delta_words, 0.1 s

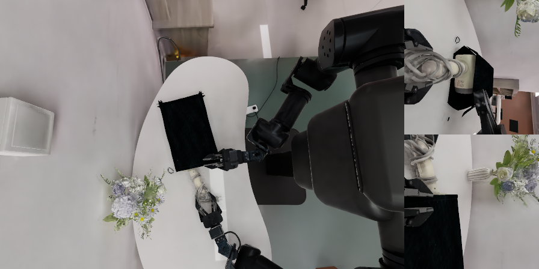R 23 794 26, -91 39 -11, -12 0 99, 18. L 6 856 -124, -39 28 87, 91 0 41, 50. Camera 894, 0 98 18, 100 0 0

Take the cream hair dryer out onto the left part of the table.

R down 1 tipaway 0 close 18 L right 11 down 2 near 37 ccw 3 close 40
